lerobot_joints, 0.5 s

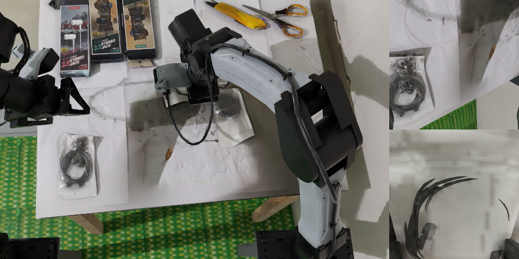R joints 32 122 87 -44 4 -68, 382 -88 27, 20 4 -98, 96 16 21, 72. L joints -10 87 68 -66 31 -12, 260 178 152, -1 -53 -85, 1 -85 52, 92. Camera 2 -5 849, 31 -9 -95, -3 -100 8
{"right_j1.pos": 31.9, "right_j2.pos": 122.1, "right_j3.pos": 87.5, "right_j4.pos": -44.3, "right_j5.pos": 4.3, "right_j6.pos": -68.2, "right_grip.pos": 74, "left_j1.pos": -9.6, "left_j2.pos": 87.4, "left_j3.pos": 68.2, "left_j4.pos": -65.6, "left_j5.pos": 31.3, "left_j6.pos": -11.5, "left_grip.pos": 93}

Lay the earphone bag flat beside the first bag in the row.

{"right_j1.pos": 28.1, "right_j2.pos": 122.0, "right_j3.pos": 104.1, "right_j4.pos": -66.4, "right_j5.pos": -10.9, "right_j6.pos": -59.2, "right_grip.pos": 69, "left_j1.pos": -8.9, "left_j2.pos": 89.7, "left_j3.pos": 67.9, "left_j4.pos": -61.3, "left_j5.pos": 42.0, "left_j6.pos": -11.7, "left_grip.pos": 98}
